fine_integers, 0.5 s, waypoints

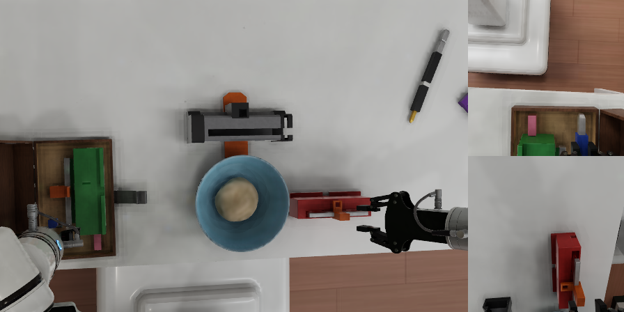R 205 -176 113, -1 50 -87, -100 -2 0, 25. L 182 296 45, 0 0 -100, -7 100 0, 12. Camera 303 205 854, 0 -22 -98, 1 -98 22
20494,-17604,11334,-19527,19041,5193,2532,18197,29588,4542,-1096,31378,-27,1219

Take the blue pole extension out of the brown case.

20515,-17602,11338,-19536,19026,5183,2604,22456,28663,15269,-6107,30766,-105,0
